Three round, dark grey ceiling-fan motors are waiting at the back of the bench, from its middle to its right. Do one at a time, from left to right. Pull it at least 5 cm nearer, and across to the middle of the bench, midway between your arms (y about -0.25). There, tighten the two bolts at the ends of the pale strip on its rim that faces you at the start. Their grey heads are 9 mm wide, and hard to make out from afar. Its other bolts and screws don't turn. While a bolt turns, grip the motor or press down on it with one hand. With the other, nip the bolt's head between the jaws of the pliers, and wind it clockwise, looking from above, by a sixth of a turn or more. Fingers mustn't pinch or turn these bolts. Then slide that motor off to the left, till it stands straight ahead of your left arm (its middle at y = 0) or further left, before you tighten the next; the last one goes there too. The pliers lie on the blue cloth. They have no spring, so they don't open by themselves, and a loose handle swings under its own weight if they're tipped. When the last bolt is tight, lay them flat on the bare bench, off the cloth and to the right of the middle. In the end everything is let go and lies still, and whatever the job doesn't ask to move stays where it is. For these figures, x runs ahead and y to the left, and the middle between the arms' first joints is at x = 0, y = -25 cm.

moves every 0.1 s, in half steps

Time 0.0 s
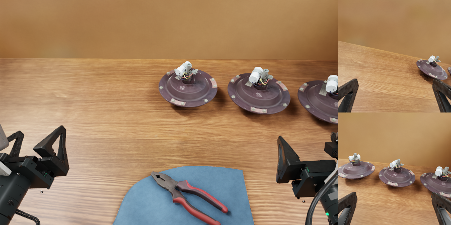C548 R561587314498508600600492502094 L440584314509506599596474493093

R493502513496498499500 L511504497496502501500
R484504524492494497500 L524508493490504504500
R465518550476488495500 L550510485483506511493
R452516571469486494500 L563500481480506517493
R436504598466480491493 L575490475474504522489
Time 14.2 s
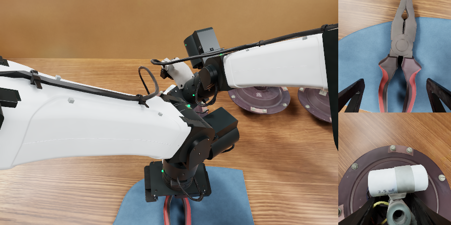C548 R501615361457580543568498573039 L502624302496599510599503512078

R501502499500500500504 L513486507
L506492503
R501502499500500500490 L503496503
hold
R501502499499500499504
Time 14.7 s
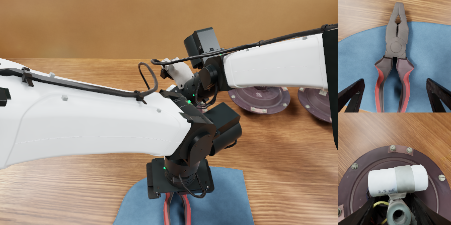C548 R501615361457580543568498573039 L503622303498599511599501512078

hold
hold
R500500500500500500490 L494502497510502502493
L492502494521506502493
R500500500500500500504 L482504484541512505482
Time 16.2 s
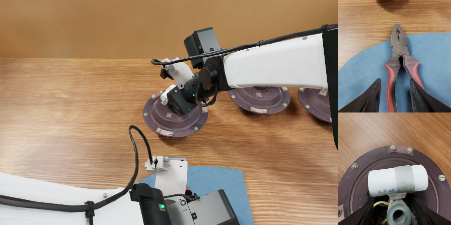C548 R501615361457580543568498573039 L499621299503576564600500495037

R500502500500500500490 L483512497
L486510497
R501502499500500500504 L493506498
L496504499
R501500499500500500490
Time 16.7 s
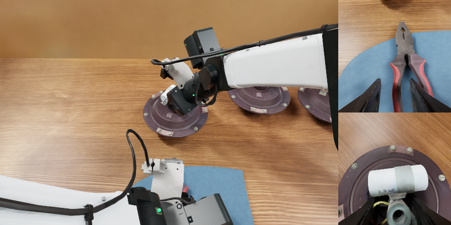C548 R501615361457580543568498573039 L497622299502576565600502495037

hold
R500500500500500500504
hold
R500502500500500500490 L500510497
R500502500 L499520496501504499500
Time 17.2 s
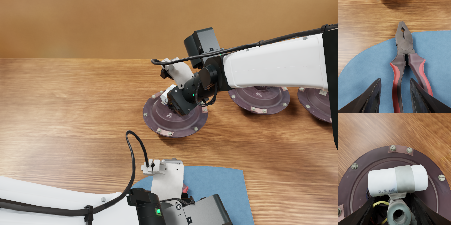C548 R501615361457580543568498573039 L497623299503576565600500495037

R500500500500500500504 L496530496
L490540496
L492542497498502507500
R500502500500500500490 L490546496497502511500
L493534498497502511500
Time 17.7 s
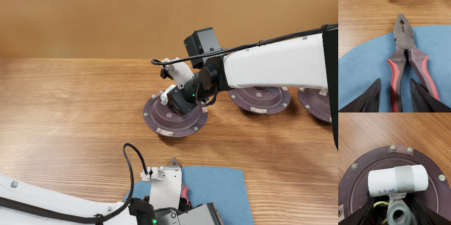C548 R501615361457580543568498573039 L497628298505575566600498494037

R501502499499500499504 L499522501497502508500
L499514501498502507500
L499512501497500506500
L499512501
R500500500500500500490 L499512501
L499512501
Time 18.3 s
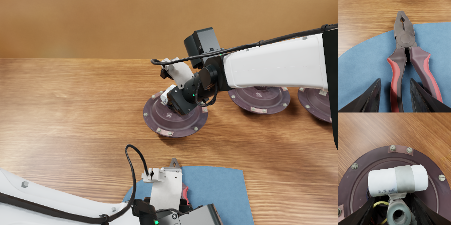C548 R501615361457580543568498573039 L497629298504575566600500494037

R500500500500500500504 L499512501
L501508501
L504502501
R501502499500500500490 L507498502
R500502500500500500504 L506498500
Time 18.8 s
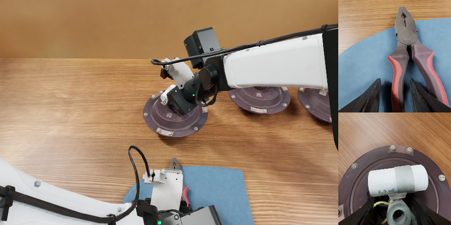C548 R501615361457580543568498573039 L497630298503576565600502494037

hold
hold
R501502499499500499490
L501500501500502500463
R500500500500500500504 L500500500500500500463
